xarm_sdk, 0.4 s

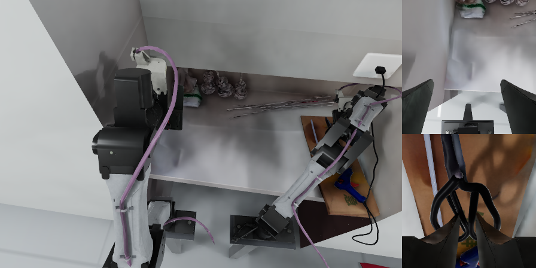R 370 -475 91, 29 -5 -96, 6 -100 7, 19. L 181 175 418, 86 -1 -51, -1 -100 0, 85. Camera -183 49 896, 54 3 -84, 8 -100 2
right.set_servo_cartesian([370.1, -475.2, 90.7, 175.7, -16.4, 4.6])
right.set_gripper_position(188)
left.set_servo_cartesian([181.4, 175.0, 417.7, 179.9, -59.3, -0.5])
left.set_gripper_position(829)

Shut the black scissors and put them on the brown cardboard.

right.set_servo_cartesian([364.1, -512.5, 58.5, 176.7, -14.0, -6.4])
right.set_gripper_position(0)
left.set_servo_cartesian([181.3, 175.1, 417.9, 180.0, -59.3, -0.6])
left.set_gripper_position(833)
